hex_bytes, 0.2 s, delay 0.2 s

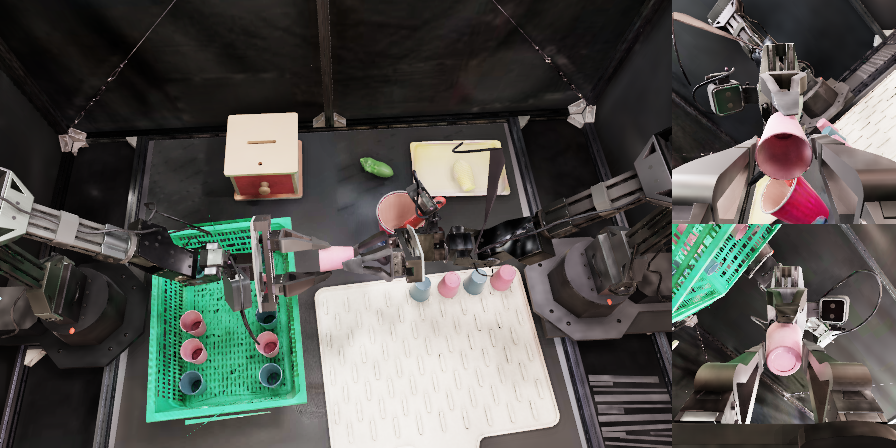R 6 745 308, -100 1 -5, 3 -71 -70, 33. L -34 741 306, 100 0 4, 3 71 -70, 39. Camera 968, -2 90 44, 100 2 0

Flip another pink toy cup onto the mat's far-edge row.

8037F27A08268077F78747FE8097B17F97F7804000
